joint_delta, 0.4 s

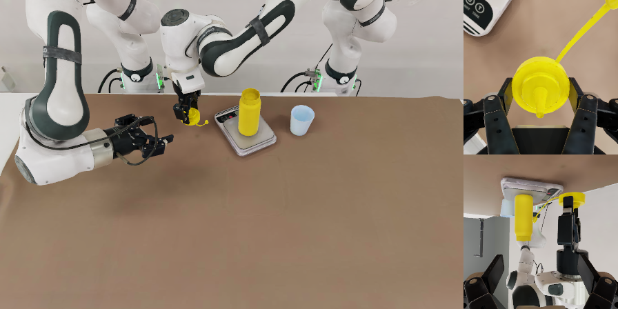R joints -8 26 5 -94 45 68 41, 475 -225 199, -63 69 -35, -74 -67 -1, 88. L joints -34 29 -38 -95 22 117 -144, 326 -171 93, 1 2 -100, 93 -36 0, 62. Camera 1063 -51 882, -59 1 -81, 1 100 1

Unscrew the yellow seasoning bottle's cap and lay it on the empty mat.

R461571485644465401510500 L480565534485531584479459
